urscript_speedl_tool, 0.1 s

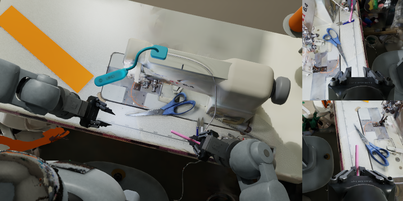R 121 1168 171, -40 86 30, 41 -13 90, 8. L -123 1143 230, 52 85 -4, -31 14 -94, 31. Camera 1267, 0 97 25, 100 0 0

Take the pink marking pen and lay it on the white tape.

speedl(in_tool([0.213, -0.031, 0.147, 0.07, 0.00, -0.16]), a=5) # right
rq_move(255) # right
speedl(in_tool([0.113, -0.019, 0.068, 0.04, -0.18, 0.00]), a=5) # left
rq_move(180) # left
